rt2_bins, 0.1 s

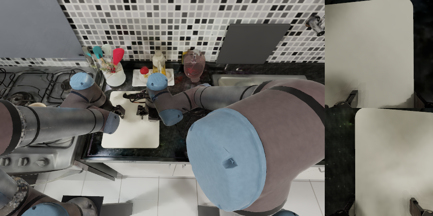R 449 78 16, -1 14 -99, 0 99 14, 87. L 448 272 18, 0 -15 -99, -1 99 -15, 88. Camera 72 1 806, 49 2 -87, 2 -100 -1

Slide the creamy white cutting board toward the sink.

0 128 123 128 128 128 128 0 128 123 128 128 128 128 0
